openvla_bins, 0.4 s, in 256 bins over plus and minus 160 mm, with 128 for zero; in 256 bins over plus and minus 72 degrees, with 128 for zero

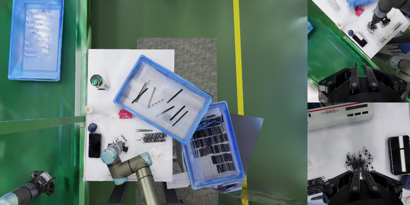R -224 284 1267, 0 4 100, -98 -20 1, 7. L -515 375 959, -1 4 100, 69 72 -2, 23. Camera 1323, 0 -4 -100

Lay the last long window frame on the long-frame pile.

129 127 114 128 128 128 66 128 128 128 128 128 128 66
